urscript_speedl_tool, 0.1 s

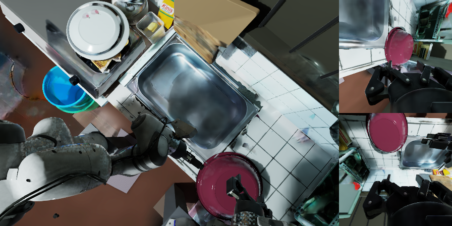R 249 694 -160, 33 87 37, -74 0 67, 89. L 109 914 -112, 63 62 -47, 50 -79 -36, 88. Camera 1082, 0 99 11, 100 0 0

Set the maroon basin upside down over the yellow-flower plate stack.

halt
